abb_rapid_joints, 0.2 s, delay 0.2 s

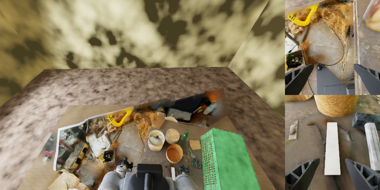R joints -139 -86 98 -79 7 -12 6, 91 -285 37, 67 -5 -74, -7 -100 0, 55. L joints 133 -81 -89 -117 -2 40 -4, 246 202 166, 54 -9 -83, -16 -99 0, 82. Camera -43 20 1444, 70 3 -71, 3 -100 -1
T_ROB_R: MoveAbsJ [-138.9,-85.9,98.2,-79.2,6.7,-12.0,5.9], vmax, fine, tool0;
T_ROB_R: g_MoveTo 54.7;
T_ROB_L: MoveAbsJ [132.5,-80.5,-88.9,-117.4,-2.0,40.0,-3.8], vmax, fine, tool0;
T_ROB_L: g_MoveTo 82.4;

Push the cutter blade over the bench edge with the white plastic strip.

T_ROB_R: MoveAbsJ [-137.6,-85.7,98.2,-77.0,6.6,-13.0,6.1], vmax, fine, tool0;
T_ROB_R: g_MoveTo 55.3;
